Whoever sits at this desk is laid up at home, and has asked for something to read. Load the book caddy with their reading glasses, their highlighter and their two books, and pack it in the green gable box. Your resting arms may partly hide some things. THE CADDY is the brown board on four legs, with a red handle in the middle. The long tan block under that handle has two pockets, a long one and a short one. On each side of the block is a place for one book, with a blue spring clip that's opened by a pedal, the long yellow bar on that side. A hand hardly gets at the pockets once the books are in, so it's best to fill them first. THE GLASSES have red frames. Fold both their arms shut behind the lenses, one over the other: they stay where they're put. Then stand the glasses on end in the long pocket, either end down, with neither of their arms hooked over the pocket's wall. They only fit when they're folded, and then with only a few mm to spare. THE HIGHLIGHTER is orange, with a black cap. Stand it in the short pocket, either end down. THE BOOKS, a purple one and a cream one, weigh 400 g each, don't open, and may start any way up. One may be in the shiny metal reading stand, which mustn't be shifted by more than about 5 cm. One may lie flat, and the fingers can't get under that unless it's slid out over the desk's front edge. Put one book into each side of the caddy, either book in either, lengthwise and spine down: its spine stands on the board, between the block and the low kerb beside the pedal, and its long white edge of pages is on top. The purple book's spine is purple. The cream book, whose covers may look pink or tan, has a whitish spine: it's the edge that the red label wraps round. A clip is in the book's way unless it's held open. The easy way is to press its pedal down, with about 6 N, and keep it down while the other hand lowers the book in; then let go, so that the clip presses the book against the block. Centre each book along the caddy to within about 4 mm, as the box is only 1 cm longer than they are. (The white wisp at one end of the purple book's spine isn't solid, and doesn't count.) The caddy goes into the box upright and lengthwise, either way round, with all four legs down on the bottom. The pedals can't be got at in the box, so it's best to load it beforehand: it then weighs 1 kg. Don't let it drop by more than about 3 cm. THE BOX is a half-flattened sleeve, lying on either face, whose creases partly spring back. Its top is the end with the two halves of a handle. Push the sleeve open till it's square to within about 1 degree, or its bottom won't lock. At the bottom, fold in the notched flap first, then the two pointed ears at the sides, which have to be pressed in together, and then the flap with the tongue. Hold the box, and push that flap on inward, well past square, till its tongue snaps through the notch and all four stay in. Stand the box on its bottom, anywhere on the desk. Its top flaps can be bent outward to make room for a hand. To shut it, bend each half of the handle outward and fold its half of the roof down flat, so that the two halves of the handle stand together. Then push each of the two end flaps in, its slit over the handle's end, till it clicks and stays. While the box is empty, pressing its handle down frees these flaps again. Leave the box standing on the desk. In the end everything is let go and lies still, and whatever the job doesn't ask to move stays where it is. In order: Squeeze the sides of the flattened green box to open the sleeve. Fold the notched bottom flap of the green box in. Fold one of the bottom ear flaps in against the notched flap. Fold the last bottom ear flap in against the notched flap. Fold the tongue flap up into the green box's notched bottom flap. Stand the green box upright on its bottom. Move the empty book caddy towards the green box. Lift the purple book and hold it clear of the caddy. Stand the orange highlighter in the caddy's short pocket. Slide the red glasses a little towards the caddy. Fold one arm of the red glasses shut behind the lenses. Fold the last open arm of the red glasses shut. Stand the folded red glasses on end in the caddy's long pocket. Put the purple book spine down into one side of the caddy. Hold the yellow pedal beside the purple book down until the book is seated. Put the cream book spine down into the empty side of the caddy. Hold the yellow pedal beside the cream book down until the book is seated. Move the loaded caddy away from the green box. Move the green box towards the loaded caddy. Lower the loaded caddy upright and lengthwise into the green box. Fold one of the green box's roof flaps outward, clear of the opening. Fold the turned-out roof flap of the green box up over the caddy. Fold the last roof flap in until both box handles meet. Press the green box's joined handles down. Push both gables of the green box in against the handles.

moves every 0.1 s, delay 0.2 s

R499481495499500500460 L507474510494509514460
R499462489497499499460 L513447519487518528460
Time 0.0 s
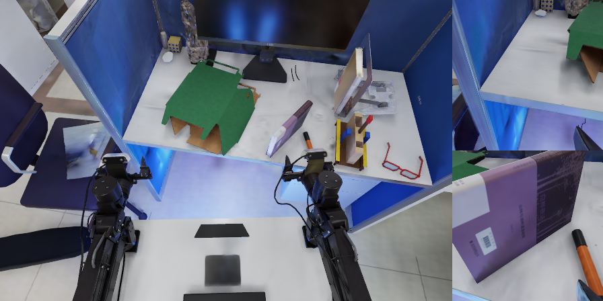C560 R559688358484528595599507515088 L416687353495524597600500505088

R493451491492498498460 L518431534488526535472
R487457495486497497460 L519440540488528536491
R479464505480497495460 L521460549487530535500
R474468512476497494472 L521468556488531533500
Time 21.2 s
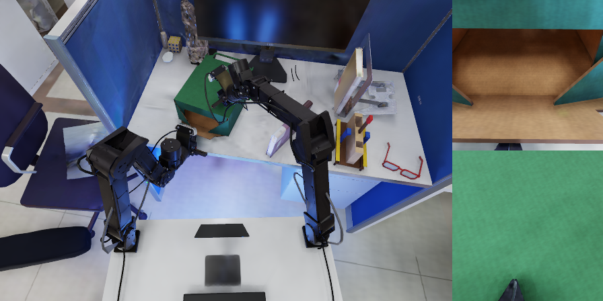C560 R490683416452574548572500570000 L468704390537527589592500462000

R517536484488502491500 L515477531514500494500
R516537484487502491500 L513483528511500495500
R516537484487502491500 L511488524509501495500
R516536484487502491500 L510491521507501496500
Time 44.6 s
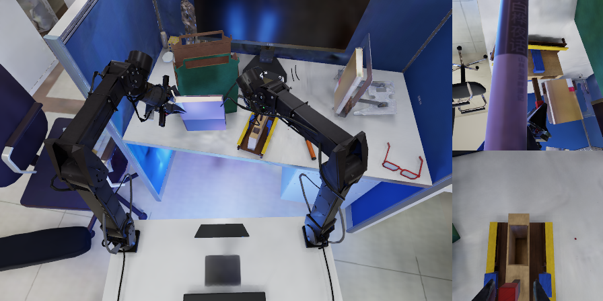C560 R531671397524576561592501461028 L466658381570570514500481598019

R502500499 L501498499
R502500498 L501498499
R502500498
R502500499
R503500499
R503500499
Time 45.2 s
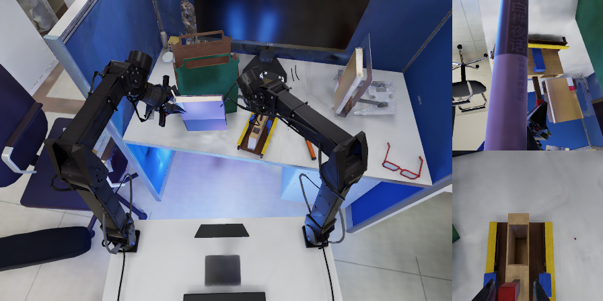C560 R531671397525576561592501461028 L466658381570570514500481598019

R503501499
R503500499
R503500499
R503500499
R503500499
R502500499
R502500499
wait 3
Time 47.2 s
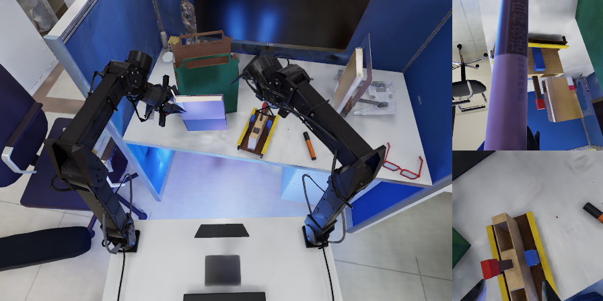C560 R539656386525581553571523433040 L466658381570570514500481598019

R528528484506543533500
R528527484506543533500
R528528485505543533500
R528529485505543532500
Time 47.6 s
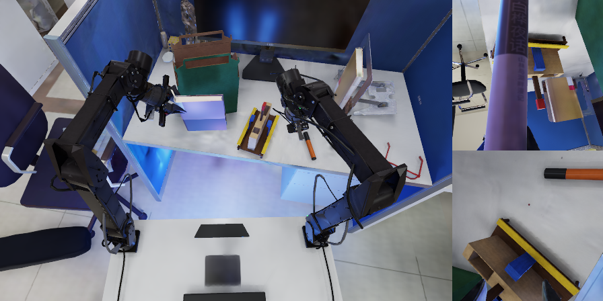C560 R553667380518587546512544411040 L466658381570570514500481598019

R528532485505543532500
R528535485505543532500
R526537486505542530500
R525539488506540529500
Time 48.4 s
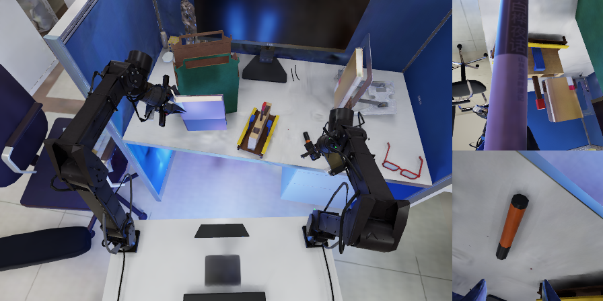C560 R578693368501590543408518465040 L466658381570570514500481598019

R506512499504512511500
R500504502502504506500
R496500503501500503500
R496501501
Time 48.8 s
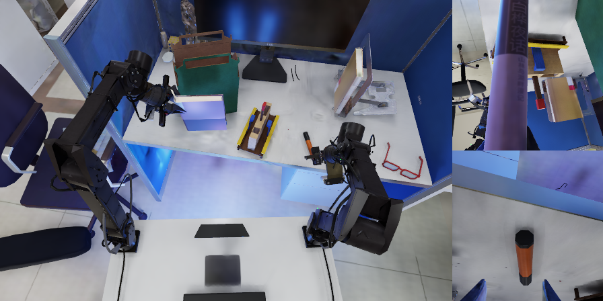C560 R583700366497588547401503489040 L466658381570570514500481598019

R496501501
R497501501
R497500501
R497501501
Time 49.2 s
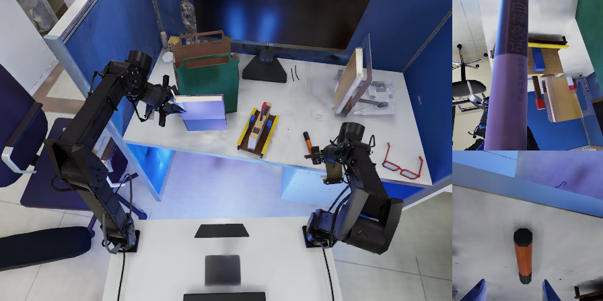C560 R583701366497588547401502490041 L466658381570570514500481598019

R497501501
R497501501
R497501501
R497501501
R497500500
R498500500
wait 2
R498509504
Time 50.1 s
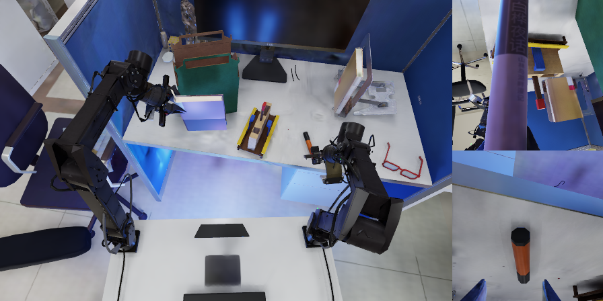C560 R582701366496588547401501489041 L466658381570570514500481598019

R498516508500499501500
R498518509
R499510506
R499508505
R500509504
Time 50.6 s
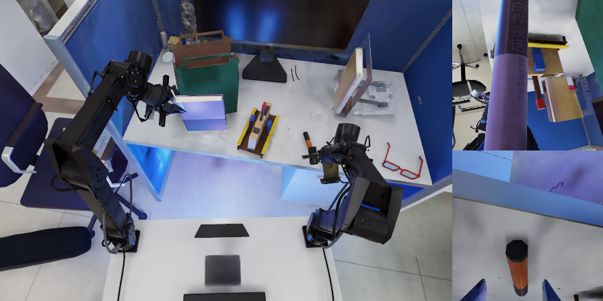C560 R582705368494588547401500488041 L466658381570570514500481598019

R500510504500499500500
R500509504
R499508504
R499508503
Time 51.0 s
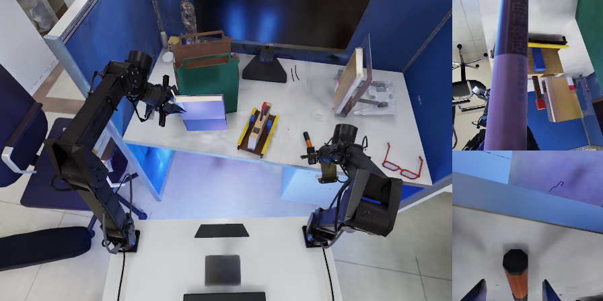C560 R581709370494588547401500488041 L466658381570570514500481598019

R499508503
R499506502
R500503501500500500460
R501501499500500500460
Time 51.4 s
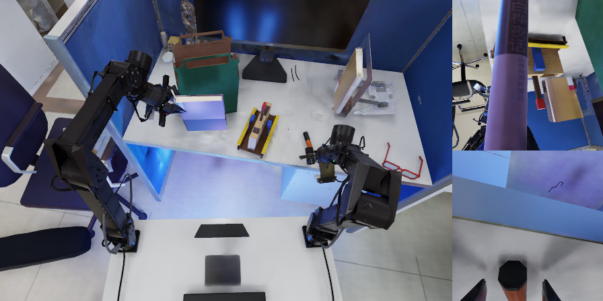C560 R581711372494588547401500487041 L466658381570570514500481598019

R501501499500500500473
R500501499500500500484
R500501499500500500484
R500501499500500500484
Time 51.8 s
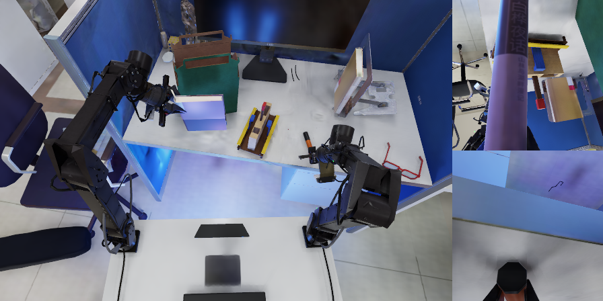C560 R581711372494588547401500487016 L466658381570570514500481598019

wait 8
R497483498499496497490
R494465498498493494490
R488454499497485487490
R484456497495479481490
R478459493493471474490
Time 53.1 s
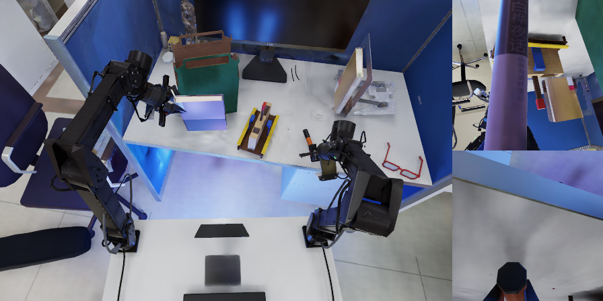C560 R579703372495588547402505481016 L466658381570570514500481598019

R476460493492466470490
R475460493492463468490
R476459494493463467490
R477459494495463466490
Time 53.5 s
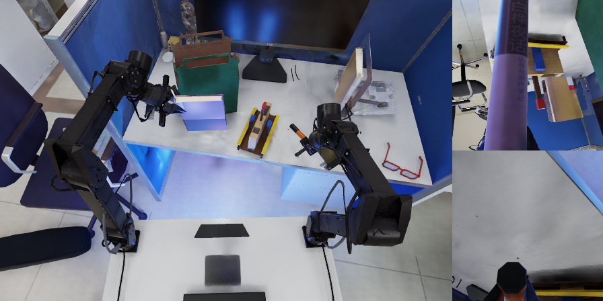C560 R569687370506591542422530445016 L466658381570570514500481598019

R478459495496463466490
R478459495496464465490
R478459496497464465490
R479459497499465465490
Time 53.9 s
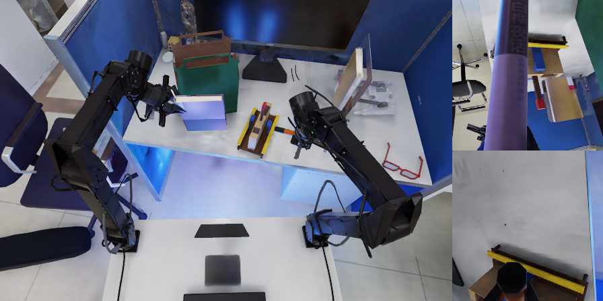C560 R558672369520587546474550417016 L466658381570570514500481598019

R479458498500466465490
R477465504501467464490
R475473510502468464490
R471486520503470464490
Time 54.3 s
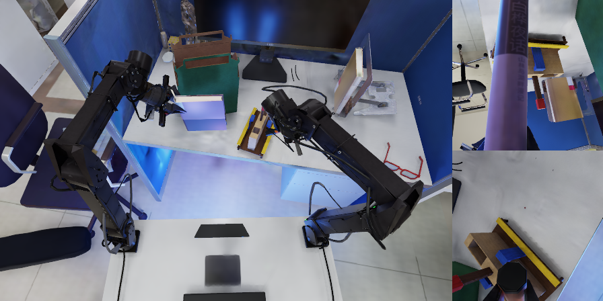C560 R547658367530576558534549419016 L466658381570570514500481598019

R468493528504472465490
R468501532504476468490
R470505532503480471490
R475504529503484475490
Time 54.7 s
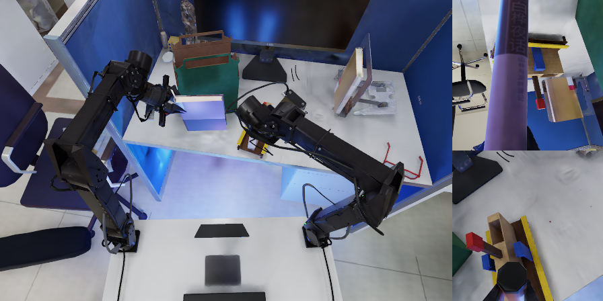C560 R534656373533561572578526443016 L466658381570570514500481598019

R478502525504487478490
R489497515504493487490
R496494507503498494490
R501492503503501498490
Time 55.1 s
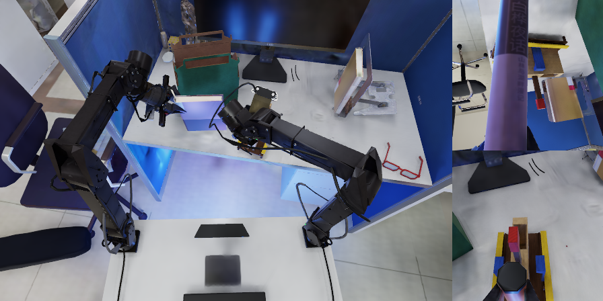C560 R525661382532551580592503461016 L466658381570570514500481598019

R502492502503501498490
R502492501503501499490
R502492501503501499490
R502492502503501499490
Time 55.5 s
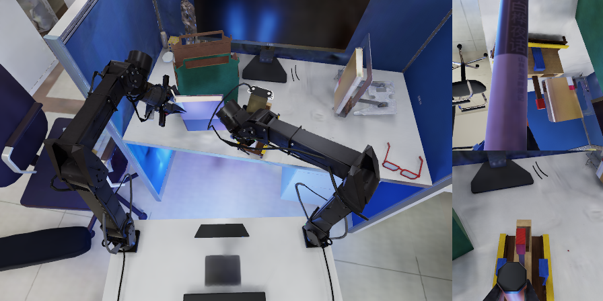C560 R524661383532550581593500463016 L466658381570570514500481598019

R502492501503501499490
R502492501503502499490
R502492501503502499490
R502492501503501499490
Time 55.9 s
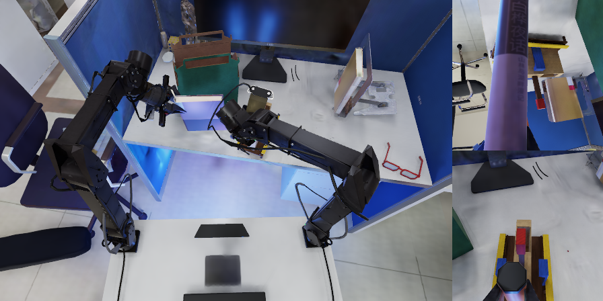C560 R524661383532550581593500463016 L466658381570570514500481598019

R502493501503501500490
R502493502503501500490
R502493501503501500490
R502493501503501500490
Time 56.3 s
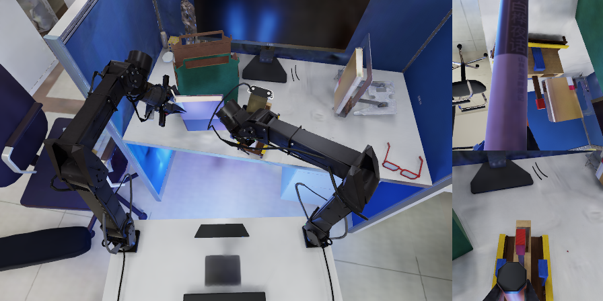C560 R524661383533549581593500463016 L466658381570570514500481598019

R501493501503501499490
R501493501503501499490
R502493501503501499490
R502492501503501500490
R502492501503502500490
R502493501503502500490
R502493501503501499490
R502493501503501499490
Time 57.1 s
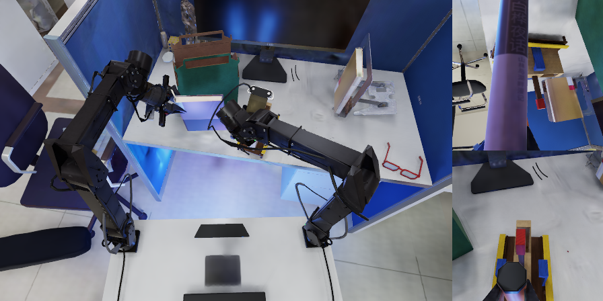C560 R524661383532549581593500463016 L466658381570570514500481598019

R502492501503501499490
R502492501503501499490
R502492501503501499490
R502494500504502499490
R502496498505502499490
R502500499504502499490
R501501500504502500490
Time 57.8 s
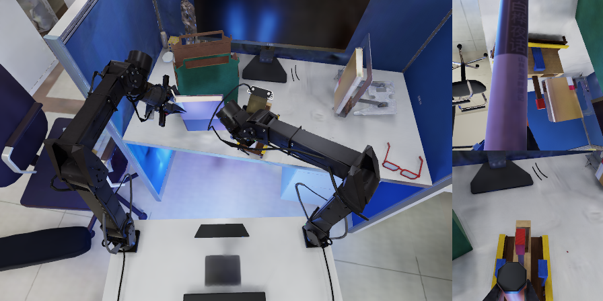C560 R524662383533549581593499463017 L466658381570570514500481598019

R502501501504502501490
R501498502504502500490
R501497502504501500490
R501499502503501500490
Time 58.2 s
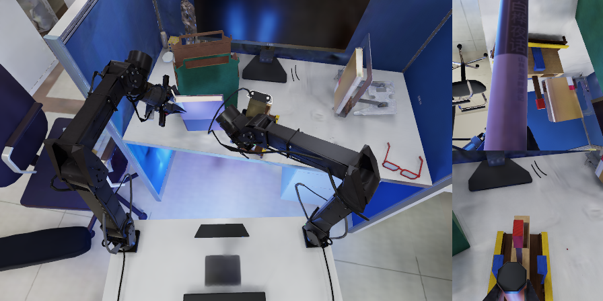C560 R524664382533548581593499462017 L466658381570570514500481598019

R502501501503501500490
R501501501503501500490
R501498502503501500490
R501494502503501500490
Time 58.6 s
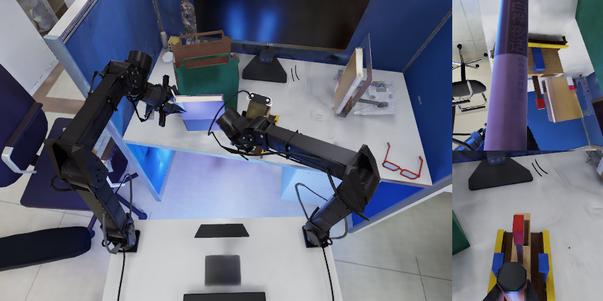C560 R524667382533548581593500462017 L466658381570570514500481598019

R502494502503502500490
R502494501
R502494501
R502494501
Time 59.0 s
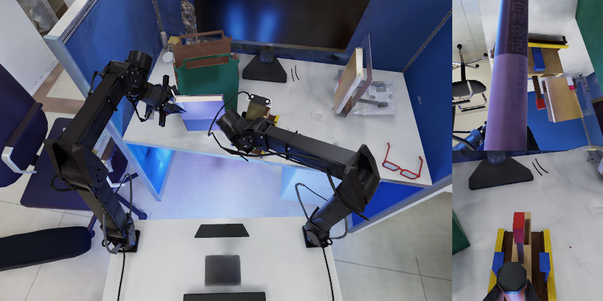C560 R524667382533548582593501462017 L466658381570570514500481598019

R502494501
R502494501
R501495501
R501495501
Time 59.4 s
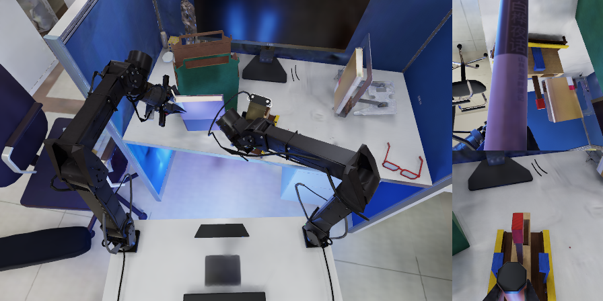C560 R524667382533547582592501462017 L466658381570570514500481598019

R501495501
R501496501
R500498500
hold
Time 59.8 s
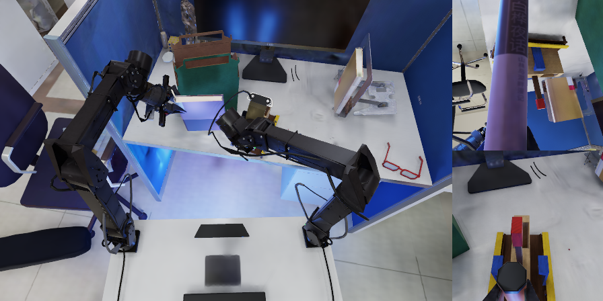C560 R524666383534546582592501461017 L466658381570570514500481598019

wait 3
R500510501
R500520500499499499490
R499525500
R499522501
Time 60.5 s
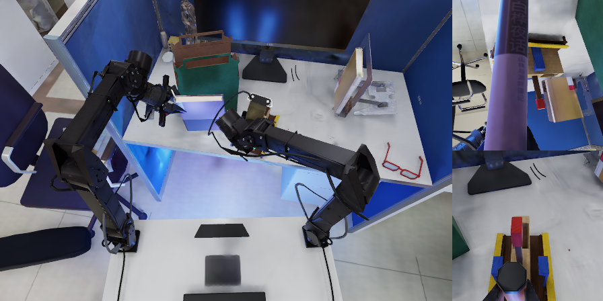C560 R524668383534546582592501461017 L466658381570570514500481598019

R499518502
R499511501
R499509501
R499510501
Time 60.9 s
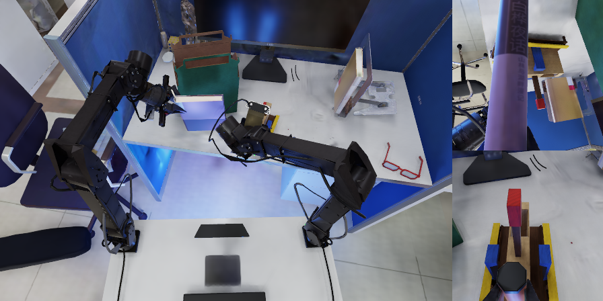C560 R524675383535546582592500461017 L466658381570570514500481598019

R499511500
R499510500
R499510501
R499511500
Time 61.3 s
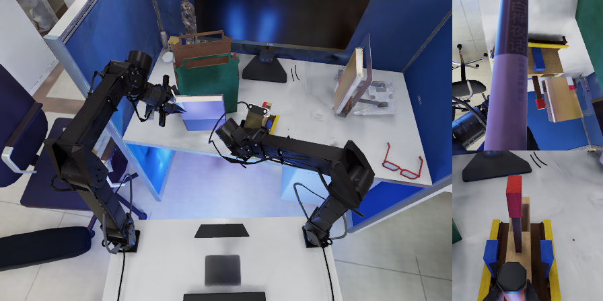C560 R524678383535546582592500461017 L466658381570570514500481598019

R500508500
R500505500499499500520
R499503501499499500520
R500503500499499500516
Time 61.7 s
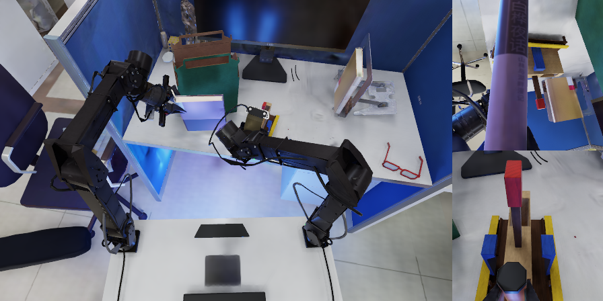C560 R524680383534546582592500461018 L466658381570570514500481598019

R500503500
R500503500
R500503500
R500502500
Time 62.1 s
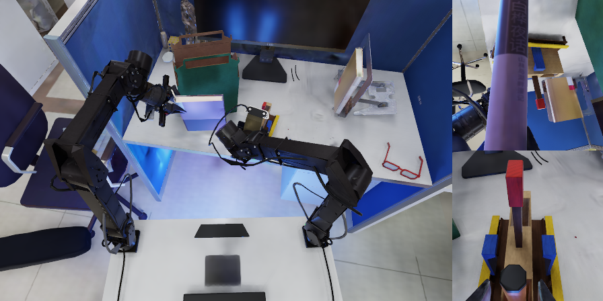C560 R524681383534545582592500461035 L466658381570570514500481598019

R500503500
R500503500
R500503500
R500503500
R500503500
R500502500
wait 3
R498495484498500500500
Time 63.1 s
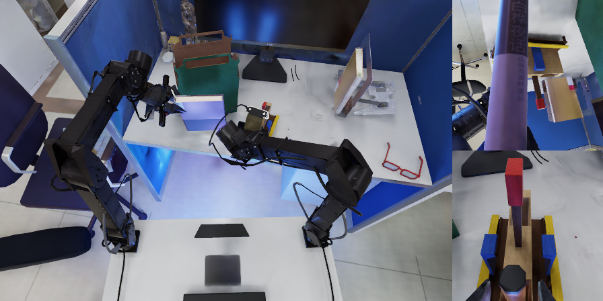C560 R524681383534546582592500462035 L466658381570570514500481598019

R497488468497500498500
R509487457493500494494
R526490456490501490494
R543498459484502485500
R552505461479501482500
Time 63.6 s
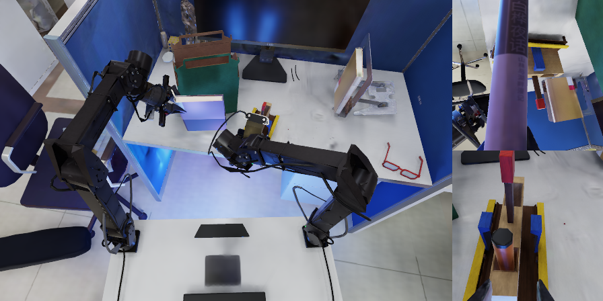C560 R525678372535550579593493464032 L466658381570570514500481598019

R556509468473501481500
R555509474469500481500
R554510482465498483500
R553511486462496485500
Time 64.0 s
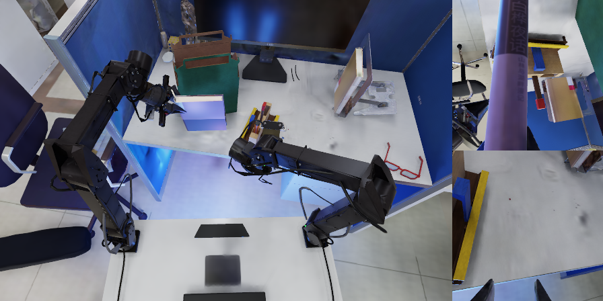C560 R544679360548560564588465467030 L466658381570570514500481598019

R553512488460493490500
R554512487459490494500
R556512487460487500500
R557512488460484505500
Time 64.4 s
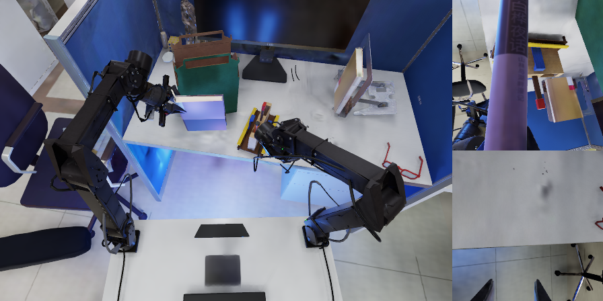C560 R565683356558574535580441491030 L466658381570570514500481598019

R558513489464480511500
R560513489467478516500
R562513490473474520500
R563514491477472523500
